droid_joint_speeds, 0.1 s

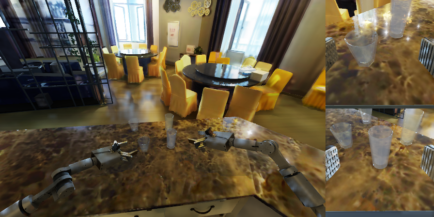R joints -84 79 93 -112 58 54 -27, 594 -159 205, 61 66 -44, 73 -68 0, 81. L joints 79 88 -63 -100 -13 26 -9, 551 180 151, 71 -62 -35, -65 -76 1, 81. Torso joints 360. Base. Camera 54 3 728, 84 2 -54, 3 -100 1

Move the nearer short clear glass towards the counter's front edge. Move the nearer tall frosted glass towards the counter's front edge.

[0.00, 0.00, 0.00, 0.00, 0.00, 0.00, 0.00, 0.00, 0.00, 0.00, 0.00, 0.00, 0.00, 0.00, 0.00, 0.00, 0.000, 0.049, 0.002, 0.00]
